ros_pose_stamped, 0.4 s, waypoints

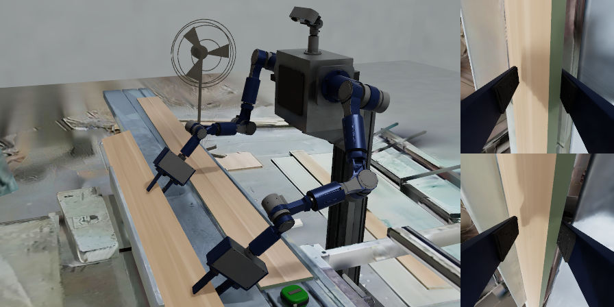R 611 -133 39, 69 10 -71, -72 1 -70, 47. L 623 572 37, 67 -24 -70, -72 1 -70, 49. Camera 950 1673 865, -32 -88 -34, -94 35 0
right_pose: {position: {x: 0.6113, y: -0.1329, z: 0.0393}, orientation: {x: -0.666, y: 0.643, z: -0.231, w: 0.300}}
right_gripper: {position: 0.0475}
left_pose: {position: {x: 0.6230, y: 0.5722, z: 0.0373}, orientation: {x: -0.616, y: 0.686, z: -0.340, w: 0.187}}
left_gripper: {position: 0.0487}

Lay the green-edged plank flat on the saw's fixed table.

right_pose: {position: {x: 0.6139, y: -0.1325, z: 0.0339}, orientation: {x: -0.669, y: 0.644, z: -0.226, w: 0.294}}
right_gripper: {position: 0.0470}
left_pose: {position: {x: 0.6242, y: 0.5723, z: 0.0322}, orientation: {x: -0.622, y: 0.687, z: -0.333, w: 0.175}}
left_gripper: {position: 0.0470}
